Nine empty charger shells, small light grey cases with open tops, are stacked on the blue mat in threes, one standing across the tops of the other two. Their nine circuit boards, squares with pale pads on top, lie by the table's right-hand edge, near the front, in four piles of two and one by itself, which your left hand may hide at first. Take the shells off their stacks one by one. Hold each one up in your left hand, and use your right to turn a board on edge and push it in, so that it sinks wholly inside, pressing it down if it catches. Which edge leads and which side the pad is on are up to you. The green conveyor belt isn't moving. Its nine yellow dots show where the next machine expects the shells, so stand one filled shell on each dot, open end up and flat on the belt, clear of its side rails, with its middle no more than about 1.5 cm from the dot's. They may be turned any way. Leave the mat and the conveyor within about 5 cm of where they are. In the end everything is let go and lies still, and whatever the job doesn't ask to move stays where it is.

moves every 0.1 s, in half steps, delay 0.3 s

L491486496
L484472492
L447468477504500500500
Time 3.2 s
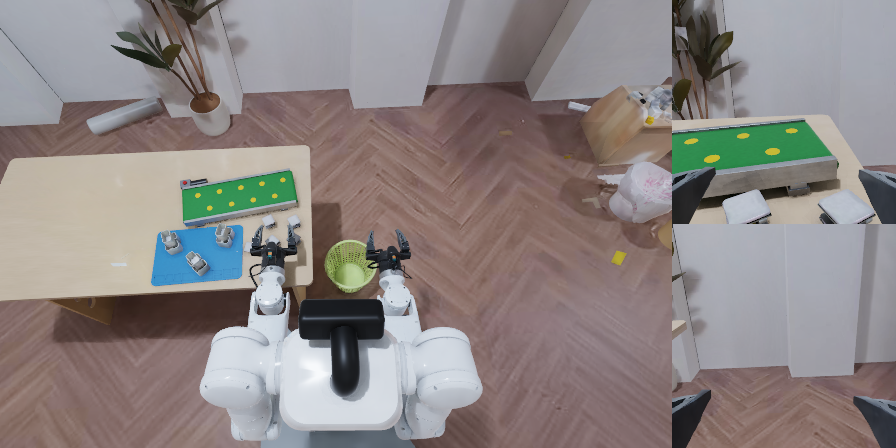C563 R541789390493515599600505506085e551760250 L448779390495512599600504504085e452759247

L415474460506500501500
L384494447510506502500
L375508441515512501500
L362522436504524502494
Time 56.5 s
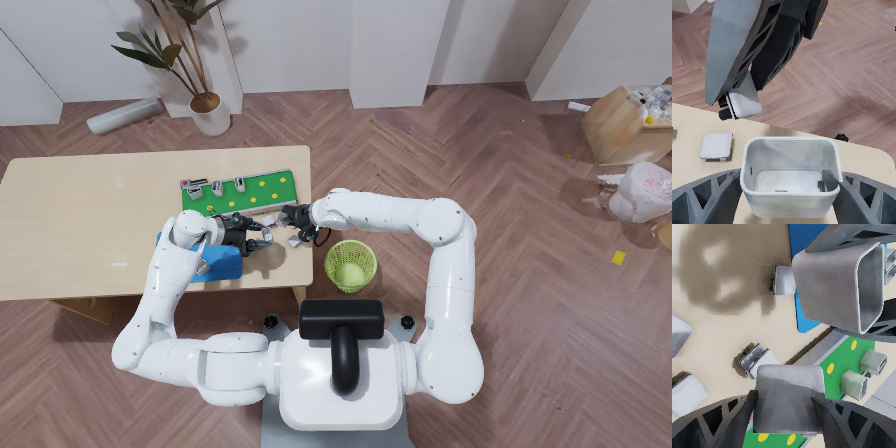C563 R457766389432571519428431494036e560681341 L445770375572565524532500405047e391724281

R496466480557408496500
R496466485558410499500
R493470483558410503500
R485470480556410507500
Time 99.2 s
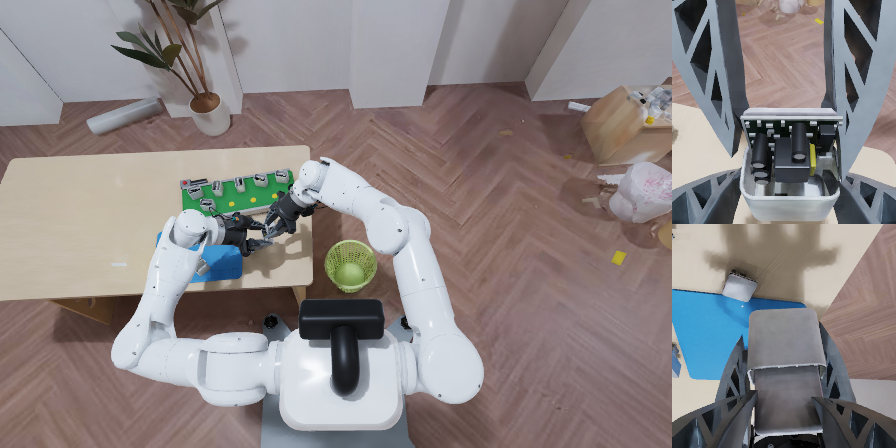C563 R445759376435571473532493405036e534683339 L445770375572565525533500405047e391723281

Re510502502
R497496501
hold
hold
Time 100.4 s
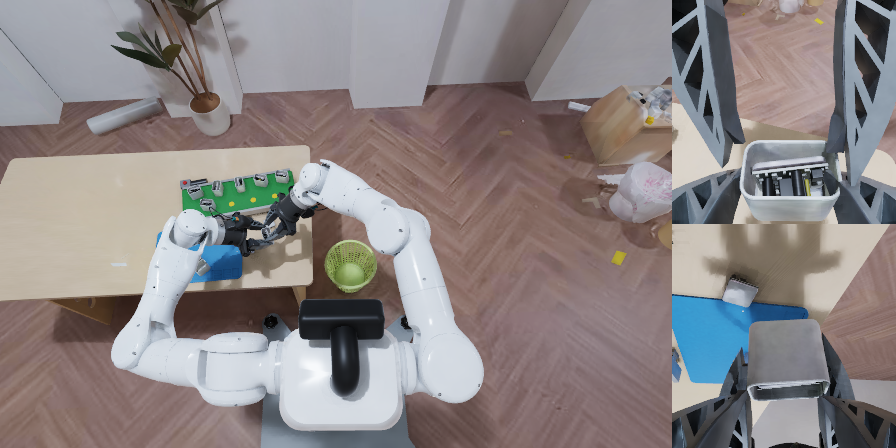C563 R445761376435571473531493405048e535684339 L445770375572565525533500405047e391723281

R519472511477536491500 L500500500501494498500
R503500504460560486500 L499500502501488498500
R495522491446576483500 L496506500499470502500
R494524490439586484500 L495506502499454502500
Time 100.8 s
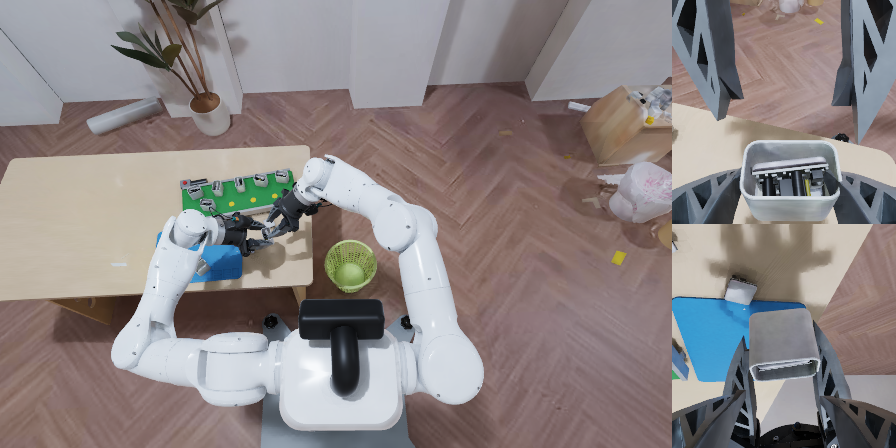C563 R448755377434571475523487403049e539681340 L445769376572565526533500406047e391723280

R495526487435588487500 L478514514497446501500
R494530484434586491500 L460522532498442499500
R494530484436582494505 L438528561499440497500
R498520486460548496505 L461520541499466497500
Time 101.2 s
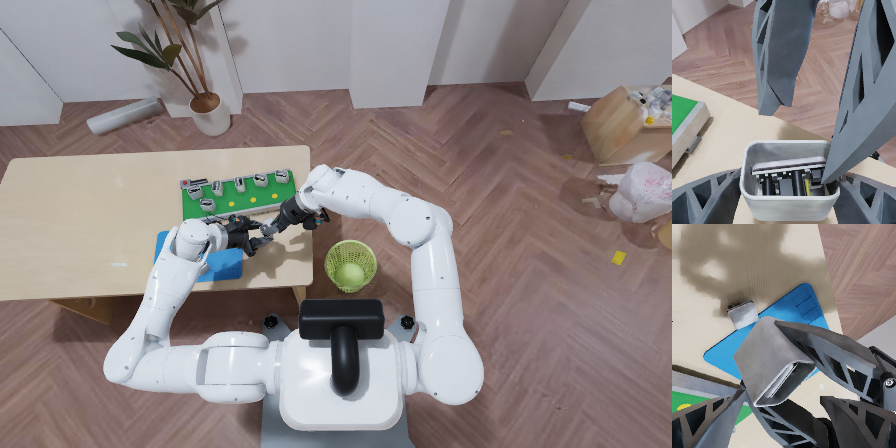C563 R447758379431571486472456415049e546678340 L444769378565565541553501415047e389722274

R497520488460552496500 L450518554500464500500
R494526495441580498500 L424526581500448500500
R493532481433588501500 L412534596501442498500
R494532484433588506500 L412532597501454498500
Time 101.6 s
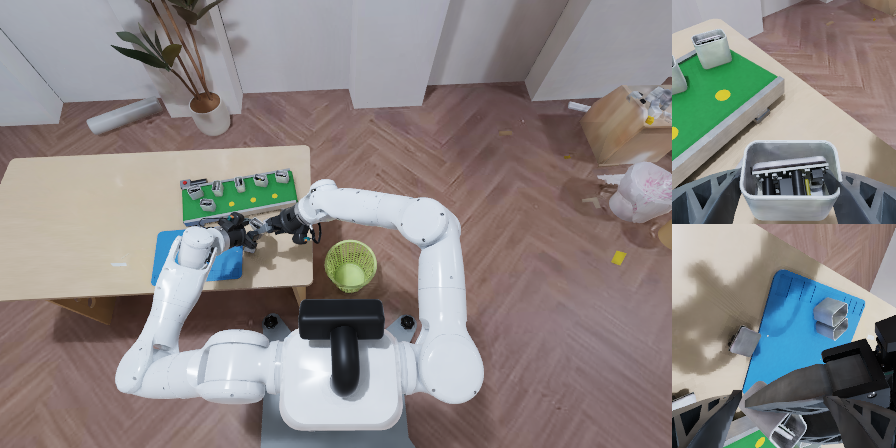C563 R445763378429570498433431472053e552682341 L433774388544565562582500442047e394731271

R491530482432586508500 L413532598501466498500
R493532483432586512500 L414534592500480500500
R488530483433588515500 L426538582500492500500
R490532484433588519505 L446538554
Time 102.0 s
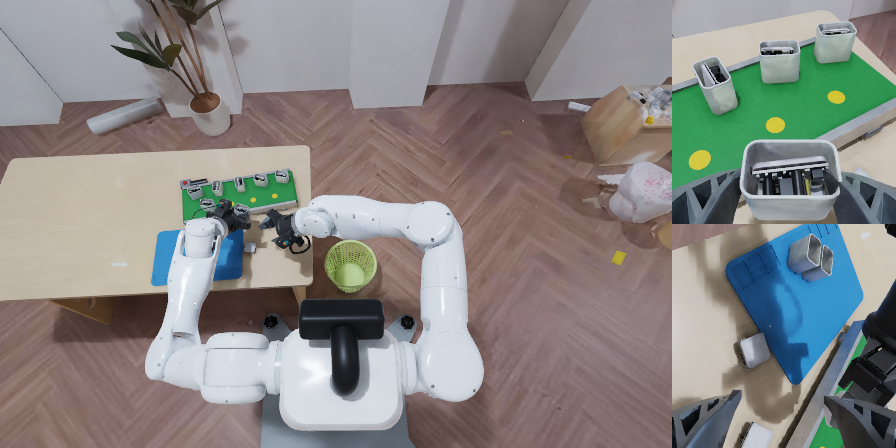C563 R444768378430570512443434549053e555689342 L415780407520565574597500474047e403740280

R486528482436588523505 L468536529
R490528484443578522500 L488530512
R487524481449566522500 L494520504
R490514484468540516500e492554479 L498510499500500500515
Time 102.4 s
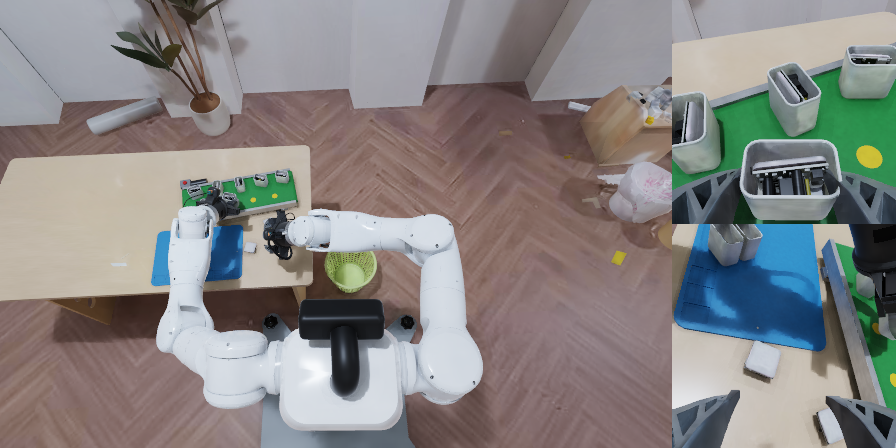C563 R443774378434570525501467594056e557705340 L403787421515564575598500480047e406738294

R492508485482518509500e495520491 L498506499500500500515
R494500493494506504500 L500504500498500499510
R494500493 L501504498
R496498494
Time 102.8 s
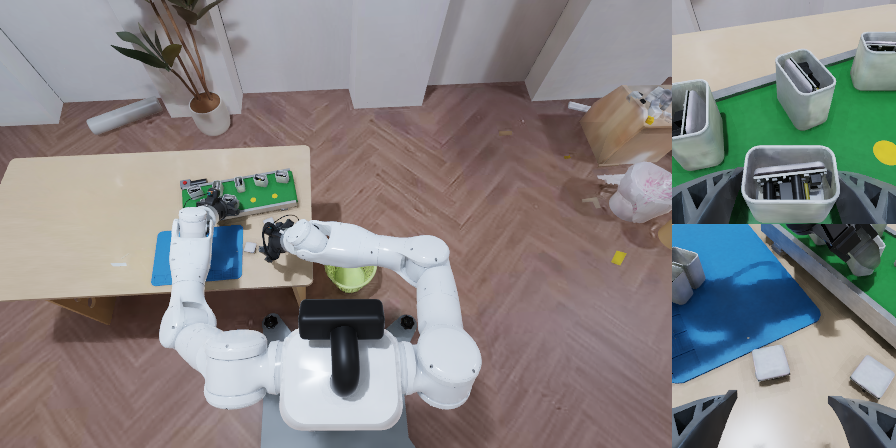C563 R442778376437571531542497591057e556721336 L402791422515564575598500480055e407738296

R496498494
R496500494 L498504499
R496500494
R498500495
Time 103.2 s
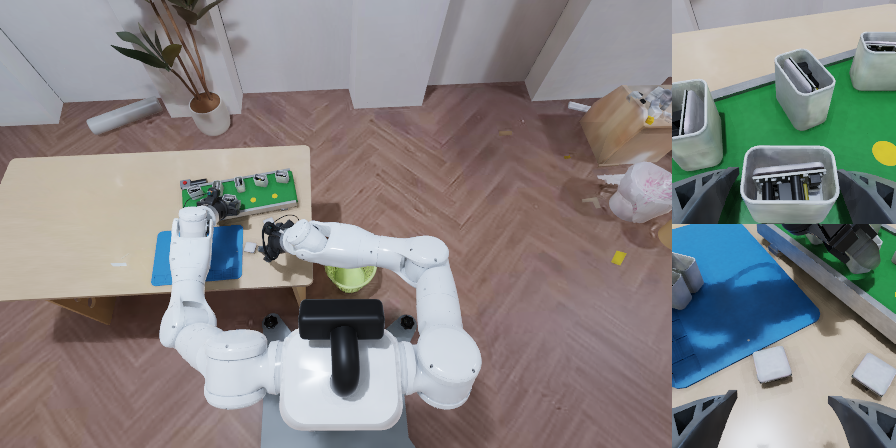C563 R441778376437571532543499590057e556721335 L402791422515565575598500480060e407738297

R497500496
hold
hold
hold
hold
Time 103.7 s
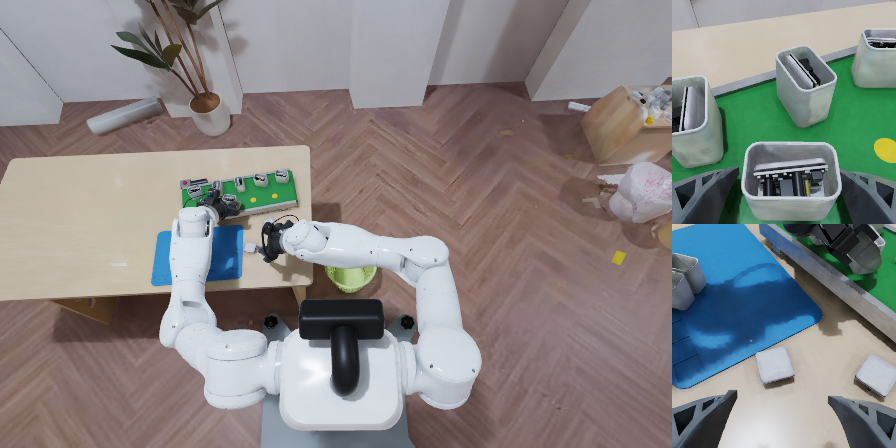C563 R441778375436571531543499590057e556721335 L402791422515565574598500480060e407738296

R496506503502496501500 L500486487
R494510504501492503500 L497474474
R482536514504478506500 L486464431504500500500
R469556523505466509500 L484460395509500500500
R476576526505470504500 L480486366518492500500
R479574525505474504500 L485508360526484497500
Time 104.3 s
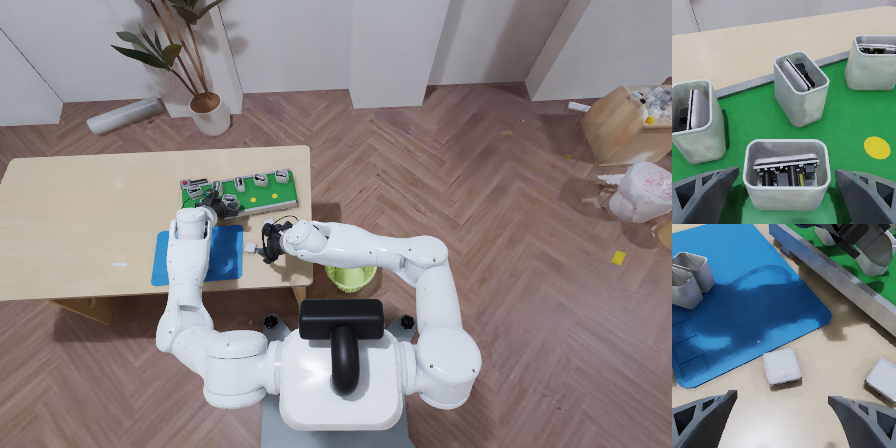C563 R438780375432569527537500593057e555721335 L402787418516564575598499480060e405738290

R489548515504486502500 L485530351517456497500
R502522510 L482528352509432500500
R501502503 L491522352501420498500
R501502503 L487518354495412496500
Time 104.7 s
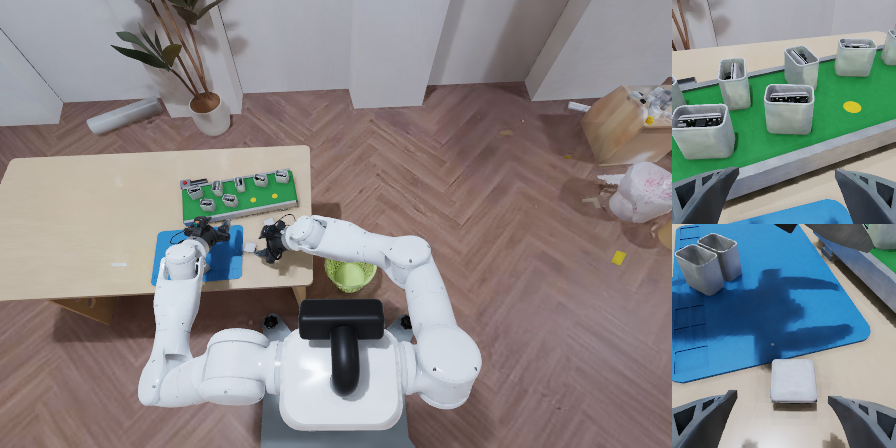C563 R433792378424564513517500599057e547721335 L397783394507552585600501492060e405741262

L495510376485420489505
L500510394478430481505e643544511
L499498442487456485500e593530524
L500494476494478490500
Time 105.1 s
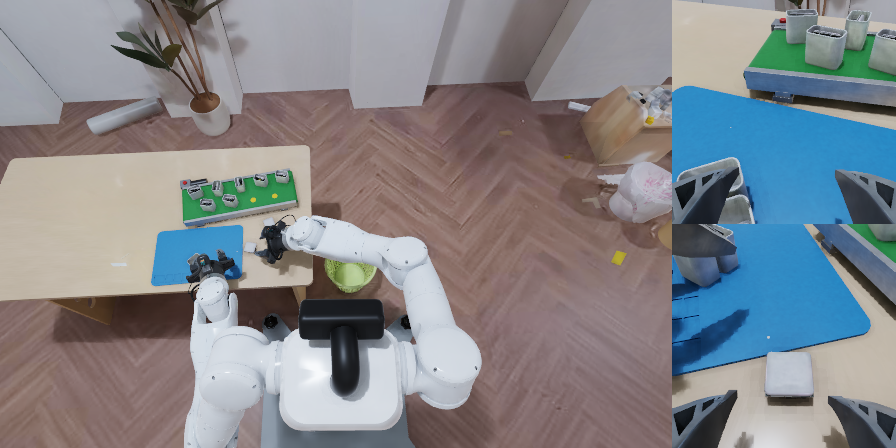C563 R433794379424564513516499599057e545721335 L392789364458553573587501549061e430751239

L495496491497492496500
L498496499
hold
hold
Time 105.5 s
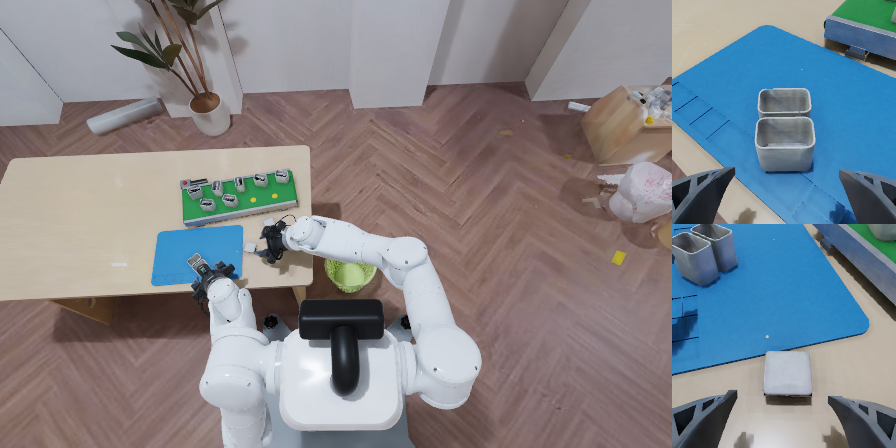C563 R433794379425564513516499599057e545721335 L392790352445564554570500571065e447757242

hold
R497504501 L495504502
R493506501 L488508506
R481520502 L476526517
R471532504498502499500 L466538530
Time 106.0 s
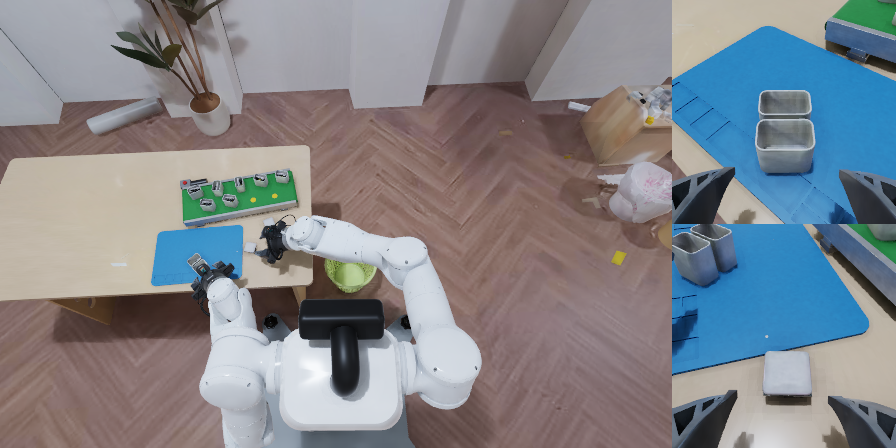C563 R433794379425564514516498599057e544722335 L392790352445564554570500572065e447757242

R467540504 L462546533
R465540503 L462546533
R477528502500500500494 L474532521499500502494
R488516501500500500494 L486516511499500502494
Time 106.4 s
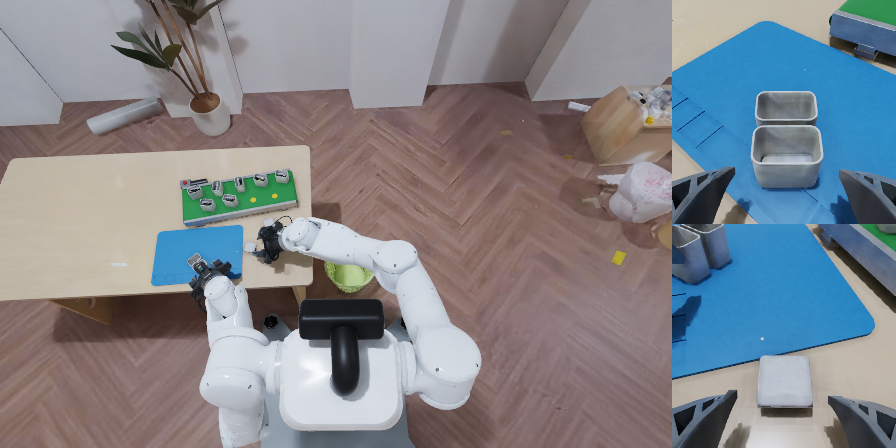C563 R429798380425564514517499599057e538723333 L387795356445564554570499571064e444758245

R496508503500500500487 L497506507500500500487
R500504500500500500487 L498500504500500500487
R501500498500500500487 L499498502500500500487
R501500498500500500487 L499500502500500500487
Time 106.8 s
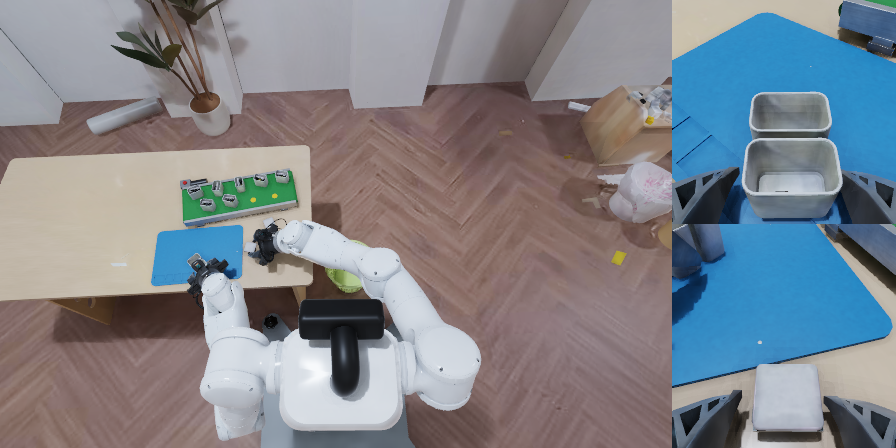C563 R425803381425564514517499598051e529725329 L383801360445564554570500572058e441759249

R500500500500500500487 L499500502500500500487
R502500501500500500487 L499500502500500500494
R502500501500500500494 L500500500500500500494
R500500500500500500494 L500500500500500500494
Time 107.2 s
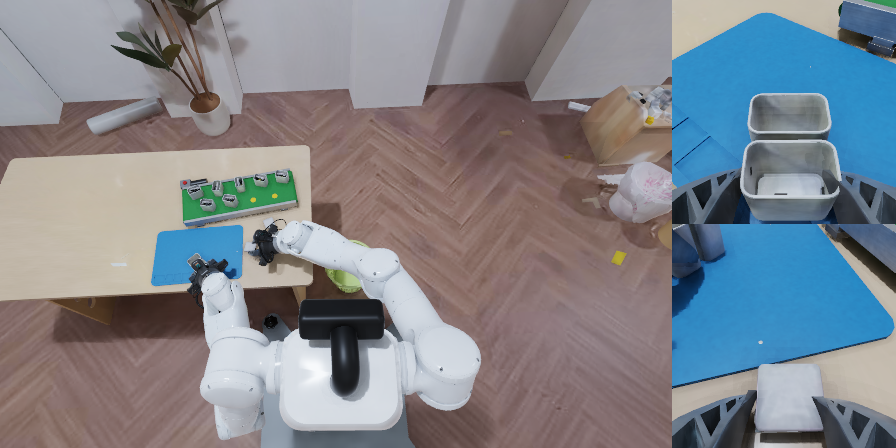C563 R424803381425564514517499598037e529725328 L383801360445564554570500572047e441759250

R500486500503496499494 L500488500500502500504
R500472500505492498504 L500478500500506500500
R499444502527470495500 L499446502500526500500
R500426500545452490500 L500424500500544500500
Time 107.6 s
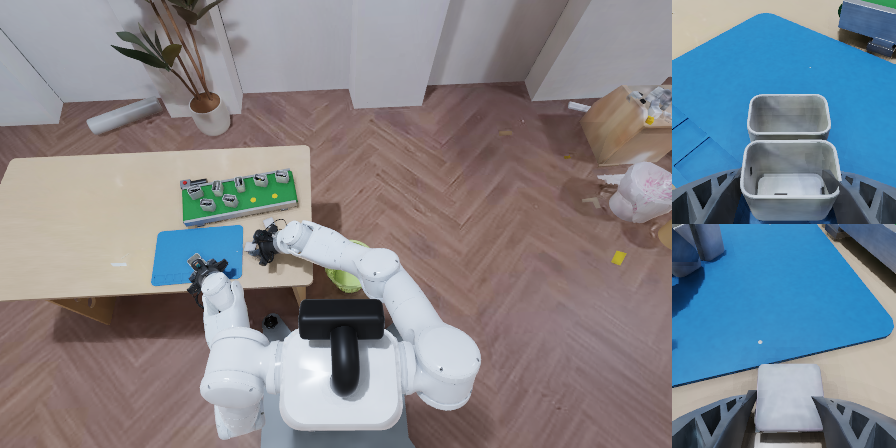C563 R424803380425564514517498599037e529725329 L383801360445564554570500571046e440758249

R508436502561434487500 L501430498500564504500
R516456503570420487500 L512456497498578504500
R537462506573416486500 L542474500496584505500e360378453
R548452510574418489500 L570480507496584505500e381386490
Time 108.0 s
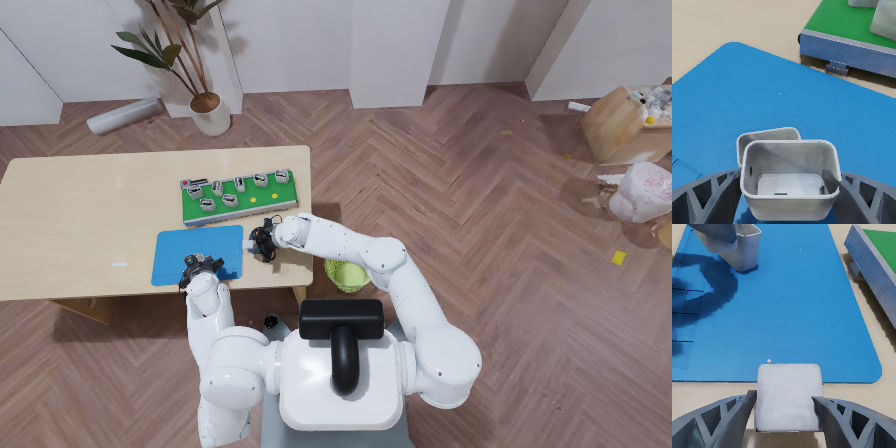C563 R424793380425565509491475596037e533717334 L385790362461564566586498552046e429752244

R555444511574416493500 L600480514496586503500
R557442510573416495500 L610476521498584504500
R559440510570416498500 L617472525498586504500
R558440508569414500500 L620472526498586504500
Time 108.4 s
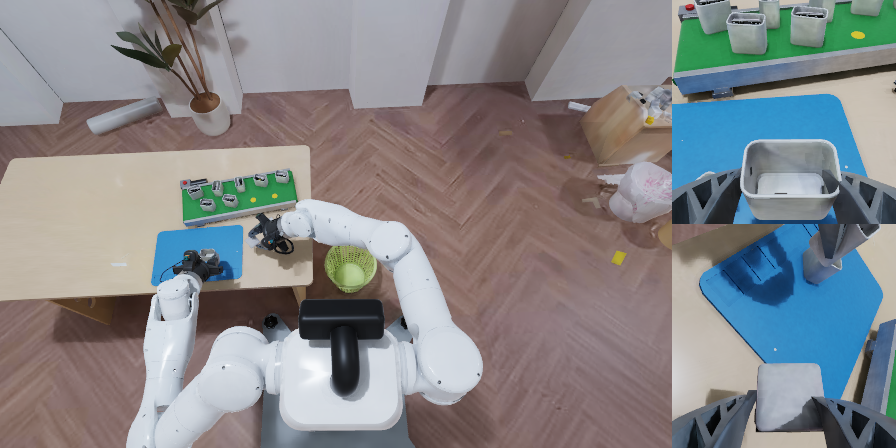C563 R431784380427568499440436548037e536704339 L398782365507563577600499492046e404731239

R559440510570414502500 L616466531500584504500
R558440508569414504500 L603472529499572502500
R537462506539448501500 L560478522501548503500
R537460506542444505500 L560476522502546501500e518548573
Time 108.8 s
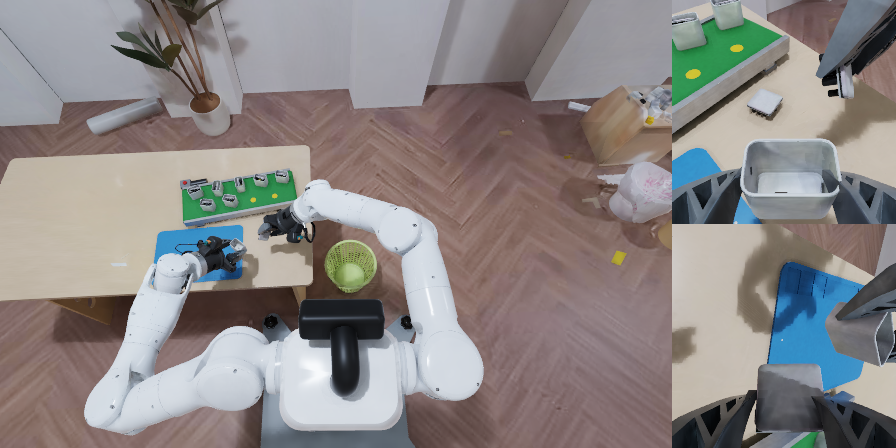C563 R441773381430571491432430478037e541691341 L420777369546564562580500441046e389717252

R547450504558422508500 L574470526503552499500e534570587
R552438512566414511500 L556474527504534497500
R550438511566412511500 L527480522505516498500
R524454500555426511500 L507494508
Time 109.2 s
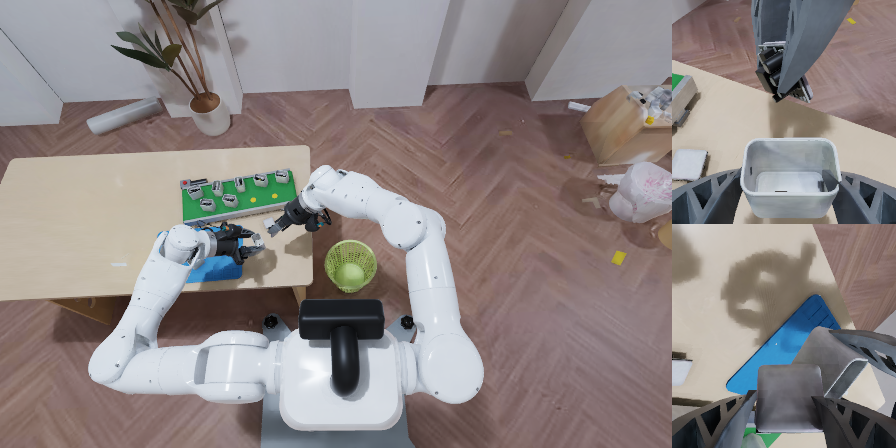C563 R451763381434573483466451420037e543682341 L439773372569566532543499410046e387716273

R496466494542440509500 L505498504
R465488481524464505500 L502502501
R444500478512486503500
R440506473504494502500
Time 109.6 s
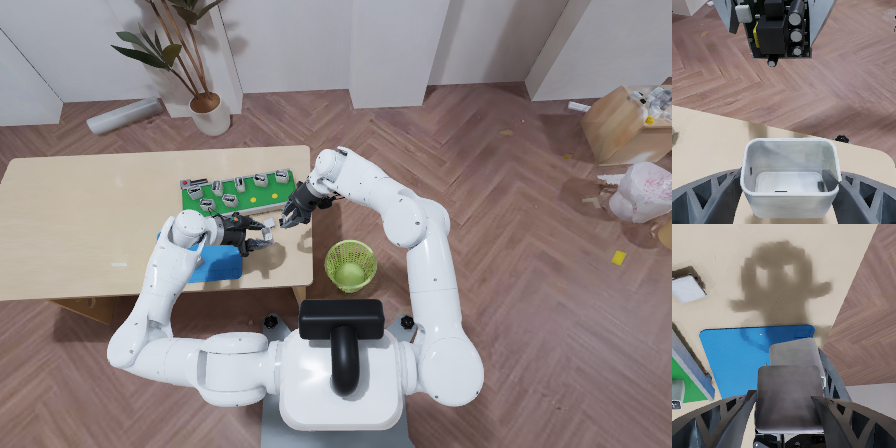C563 R458753382439576478523490403037e542675339 L445769375572564525532500405046e390721281

R445508476
R464506487
R479504492
R492500498
